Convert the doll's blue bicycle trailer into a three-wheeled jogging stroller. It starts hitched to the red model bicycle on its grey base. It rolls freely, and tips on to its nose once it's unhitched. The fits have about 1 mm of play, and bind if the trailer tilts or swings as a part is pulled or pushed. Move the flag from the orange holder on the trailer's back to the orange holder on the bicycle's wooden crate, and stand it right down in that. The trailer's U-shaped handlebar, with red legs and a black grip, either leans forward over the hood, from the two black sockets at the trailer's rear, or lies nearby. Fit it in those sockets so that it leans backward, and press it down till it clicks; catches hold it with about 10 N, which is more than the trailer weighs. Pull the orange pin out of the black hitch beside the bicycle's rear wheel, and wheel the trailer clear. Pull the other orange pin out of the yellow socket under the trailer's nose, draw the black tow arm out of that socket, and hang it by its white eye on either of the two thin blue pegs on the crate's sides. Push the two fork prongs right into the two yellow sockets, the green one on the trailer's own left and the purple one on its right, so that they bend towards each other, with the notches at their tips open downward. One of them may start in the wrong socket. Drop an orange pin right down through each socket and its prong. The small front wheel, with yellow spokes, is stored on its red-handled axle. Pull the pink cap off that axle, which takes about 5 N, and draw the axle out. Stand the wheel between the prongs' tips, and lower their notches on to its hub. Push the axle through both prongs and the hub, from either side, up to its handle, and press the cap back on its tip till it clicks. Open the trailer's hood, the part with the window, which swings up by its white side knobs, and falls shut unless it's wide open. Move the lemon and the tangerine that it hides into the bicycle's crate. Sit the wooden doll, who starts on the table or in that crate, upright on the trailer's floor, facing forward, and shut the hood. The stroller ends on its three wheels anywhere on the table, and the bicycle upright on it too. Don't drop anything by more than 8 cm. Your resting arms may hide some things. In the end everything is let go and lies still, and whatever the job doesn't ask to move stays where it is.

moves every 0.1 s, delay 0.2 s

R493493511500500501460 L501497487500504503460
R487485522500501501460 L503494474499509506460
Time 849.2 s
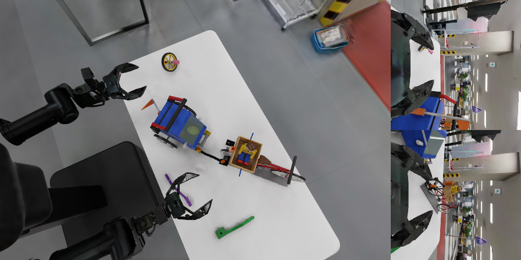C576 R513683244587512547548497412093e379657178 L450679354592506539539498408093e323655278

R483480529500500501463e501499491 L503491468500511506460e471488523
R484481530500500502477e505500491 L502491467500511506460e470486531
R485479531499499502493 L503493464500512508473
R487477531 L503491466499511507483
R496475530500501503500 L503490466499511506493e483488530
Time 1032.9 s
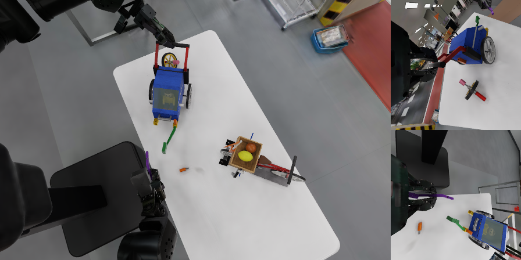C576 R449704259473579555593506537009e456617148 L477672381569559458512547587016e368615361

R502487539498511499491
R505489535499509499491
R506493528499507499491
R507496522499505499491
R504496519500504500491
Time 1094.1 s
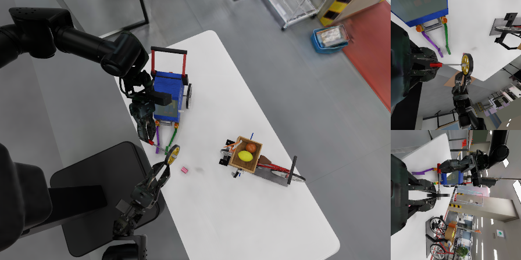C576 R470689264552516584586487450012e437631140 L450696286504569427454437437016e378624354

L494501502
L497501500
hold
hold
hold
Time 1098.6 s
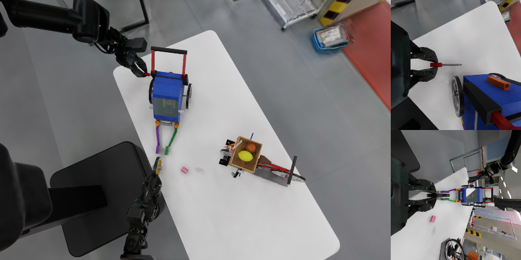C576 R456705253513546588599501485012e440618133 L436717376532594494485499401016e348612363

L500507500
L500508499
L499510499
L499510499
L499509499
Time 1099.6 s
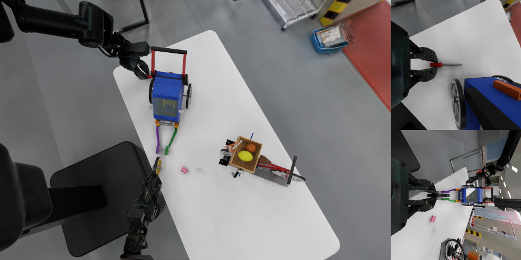C576 R456705253513546588599501485012e440618133 L437723376533594495485500401016e350616362

L500501499501500500521
L500501499501500500521
L499501498500500500518
L499501500500500500508
hold
hold
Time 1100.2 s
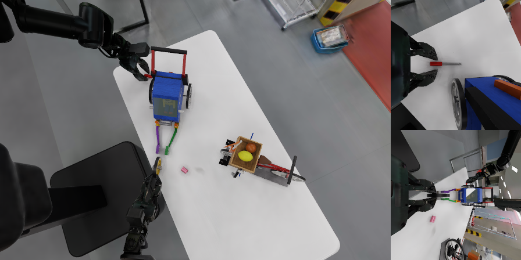C576 R456705253513546588599501485012e440618133 L437723376533594495485500401034e350616362

hold
hold
L496484501
L493469501
L499454499502500496500
L505447494503501492500
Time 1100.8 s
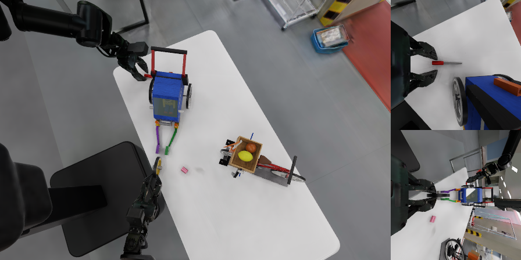C576 R456705253513546588599501485012e440618133 L435720376532595495485500401036e348613362

L509447488505503488500
L511450483507504485500
L510452479507504484500
L509453479506504484500
L509454479506504484500
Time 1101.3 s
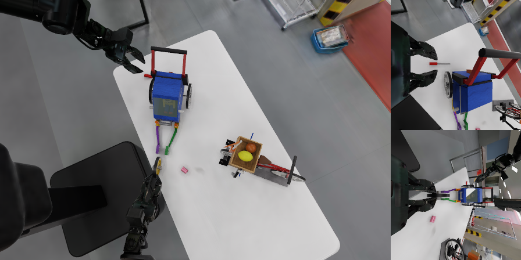C576 R456705253513546588599501485012e440618133 L439696372548588501484510402036e336598364

L508455478506503485500
L508455478506503485500
L509454479506503484500
L514455483505503487500e495475494
L519456486504502491500e500483496
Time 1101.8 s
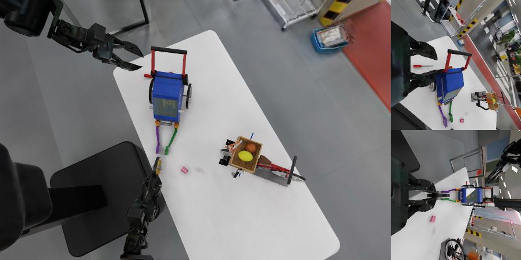C576 R456705253513546588599501485012e440618133 L446668362575566508484529405036e326578361

L526470498501501498500
L530485508498500504500
L532486514498499503500
L523487509
L517496509501500497500
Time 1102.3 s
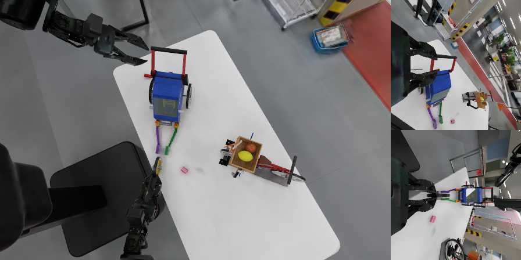C576 R456705253513546588599501485012e440618133 L455655359578562508484532406036e327577361

L513504511502501496500
L510508510501500496500
L506509508500500497500
L505508506500500497500
L504507506501500498500
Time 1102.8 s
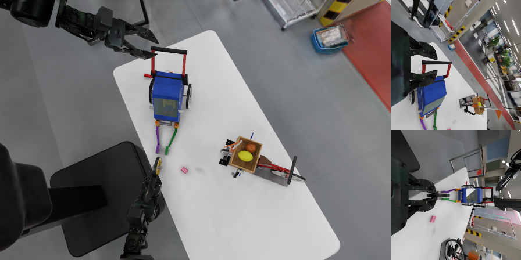C576 R456705253513546588599501485012e440618133 L464653365581558508485534407036e331585363

L504507504500500498500
L505505504500500498500
L504506505500500499500
L504505504500500499500
L502503502
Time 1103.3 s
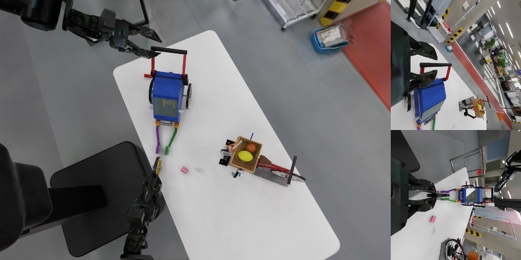C576 R456705253513546588599501485012e440618133 L467655368584554509486536408036e332589364

L500502500
hold
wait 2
L506506500
L512509501
L514507500
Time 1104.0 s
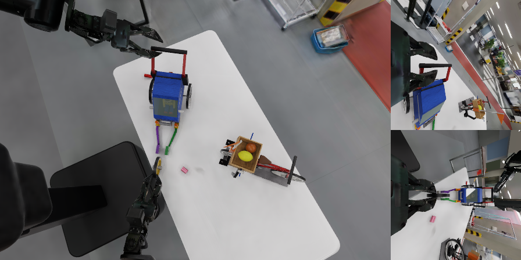C576 R456705253513546588599501485012e440618133 L468657369584553509486537408036e333591364

L509501501
L507501501
L508502501
L508502500
L508501501
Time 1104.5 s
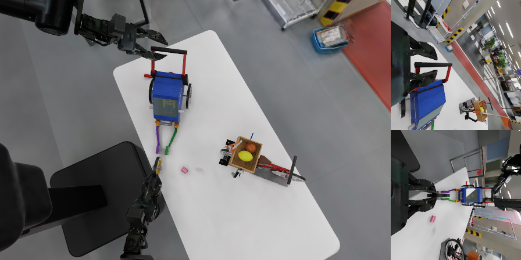C576 R456705253513546588599501485012e440618133 L472661369584554509486536408036e336598364

L508502501
L507502501
L505502500
L503500500
hold
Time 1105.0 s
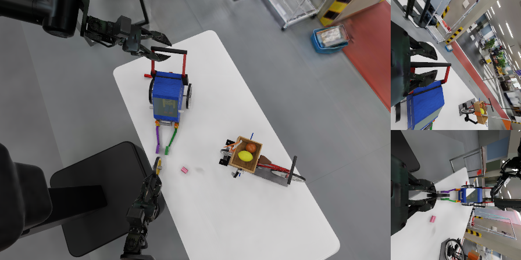C576 R456705253513546588599501485012e440618133 L475662369584554509486536408036e338602364

hold
hold
hold
L501500500500500500464
L500500500500500500464
L500500500500500500474
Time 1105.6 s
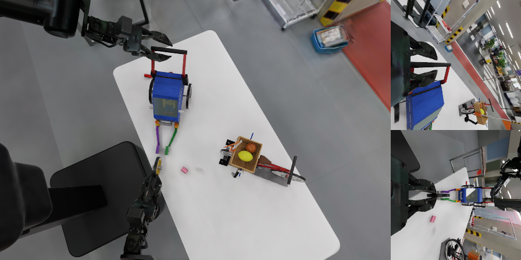C576 R456705253513546588599501485012e440618133 L476662369584553509487536408031e339602364

L500500500500500500485
L500500500500500500485
L500500500500500500485
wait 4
L501504508496500500490
L501507515491500501490
L501510520490499501490
L501512520490499502490
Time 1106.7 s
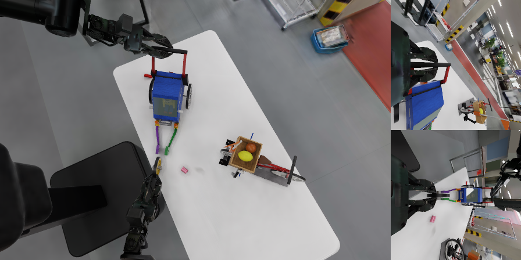C576 R456705253513546588599501485012e440618133 L476663370584554506486532406016e339603364

L501513517490499502490
L501512514492499502490
L500510512494499501490
L499507507496499501490
L499507505497499501490
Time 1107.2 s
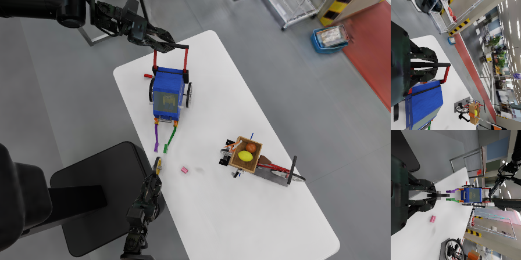C576 R456705253513546588599501485012e440618133 L477667378583556497485517402016e342607364

L500508505496500501490
L500508506496500501490
L500508507496499501490
L500508506496499502490
L499507505497500501490
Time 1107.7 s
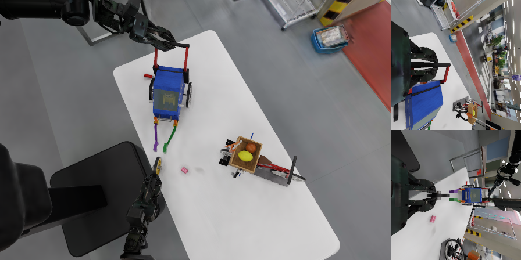C576 R456705253513546588599501485012e440618133 L478669381583556494485510402016e344609363

L499505502
L499504501
L499504500
L499504500
L498503500
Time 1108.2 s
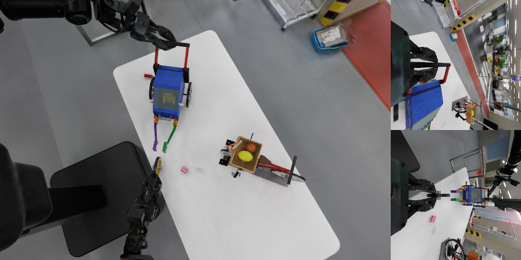C576 R456705253513546588599501485012e441619133 L478671382582556491485506401016e345610363

L498503500
L498503500
L498503500
L499503500
R502504512 L499503500
R504508524 L499503500
R505506528 L499503500
R506504525 L499503500
R506502521 L499503500
R506501518 L499503500
R504501511 L499502500
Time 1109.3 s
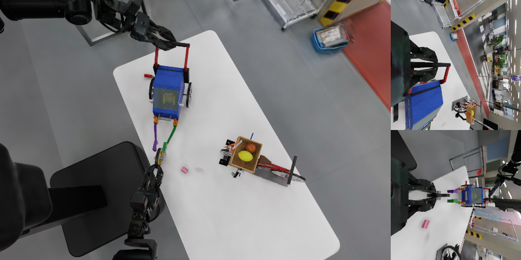C576 R457708264512546588599501485012e442625139 L478671382582556491485506401016e345610363

R503501509 L498500498502499501490
R503501508 L498498496503499501490
R503500509 L499496494502501500490
R503501508 L499496494502501499490
R503501504 L499497496
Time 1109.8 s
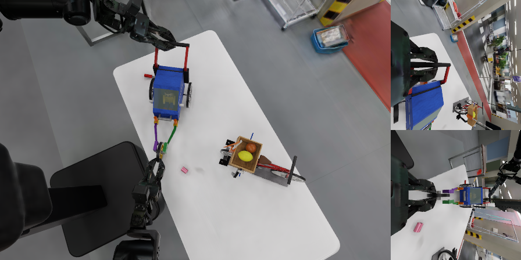C576 R458708270512546588599501486012e443628142 L478671382582557494486509401016e345609363

R503501504 L499499497
R503501505
R502500507
R503501504
R502501502
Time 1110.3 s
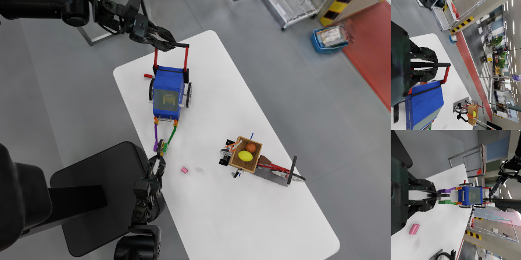C576 R458708273512546588599501485012e444630145 L477670381583556495486511402016e344609363

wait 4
R502500499
R503500498
R503500497
R503500496
R502500497
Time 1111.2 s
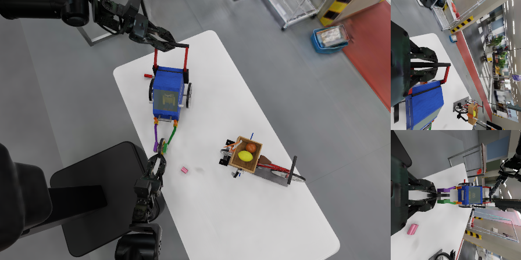C576 R459709274513546588599501485012e444631145 L477670381582556494486511402016e344608363

hold
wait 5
L500496496503500500490
L499493493505500500490
L499493492505500499490
L499494493504500499490
